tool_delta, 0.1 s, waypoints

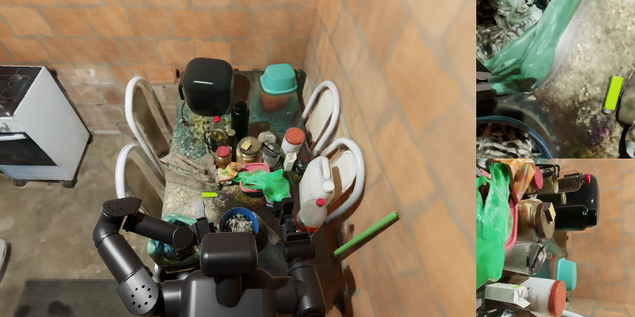R 204 1153 557, -16 24 96, 99 0 17, 107. L -113 1230 393, 1 95 30, 96 -9 26, 6. Camera 1379, 2 84 55, 100 -2 0

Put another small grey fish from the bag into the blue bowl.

L501591511498500498497
